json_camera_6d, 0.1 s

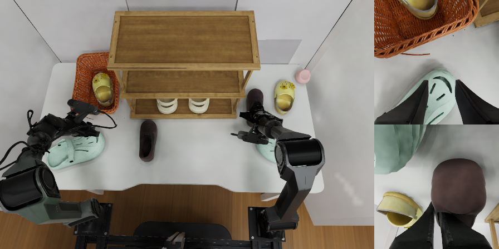R 308 -38 1063, 27 -19 94, -95 -20 24, 4. L -378 10 964, 12 4 99, 95 30 -13, 36. Camera 1021, -1 -37 -93
{"right": {"position": [0.308, -0.038, 1.063], "rotation": [-0.141, 0.963, 0.232, -0.951, -0.196, 0.238], "gripper": 0.004}, "left": {"position": [-0.378, 0.010, 0.964], "rotation": [0.299, -0.954, 0.003, 0.947, 0.297, -0.127], "gripper": 0.036}}

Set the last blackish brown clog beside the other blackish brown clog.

{"right": {"position": [0.308, -0.040, 1.044], "rotation": [-0.137, 0.964, 0.228, -0.950, -0.193, 0.245], "gripper": 0.000}, "left": {"position": [-0.378, 0.010, 0.964], "rotation": [0.300, -0.954, 0.003, 0.946, 0.297, -0.127], "gripper": 0.036}}
